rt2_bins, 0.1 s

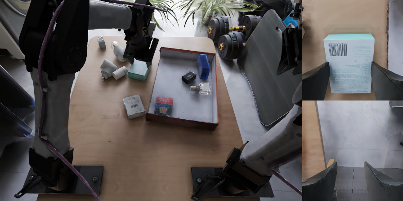R 273 -402 171, 40 0 -92, 0 -100 0, 44. L 438 36 34, 40 -13 -91, -30 -95 0, 64. Camera -107 -14 547, 58 1 -82, 1 -100 0

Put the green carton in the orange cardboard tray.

0 128 128 128 128 128 128 123 127 124 144 127 126 128 188
